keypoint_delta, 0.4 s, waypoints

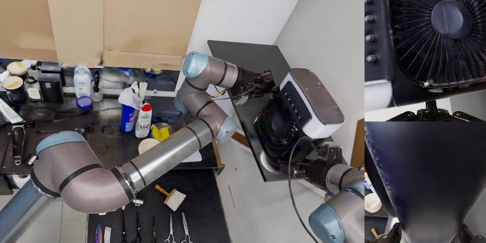R 490 643 422, -14 73 67, 98 0 20, 81. L 435 542 624, 98 20 8, -21 97 10, 1. Camera 1121, 17 76 62, 98 -22 0

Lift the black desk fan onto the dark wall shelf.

R502500501491501497504500503 L500501500501495501499503502
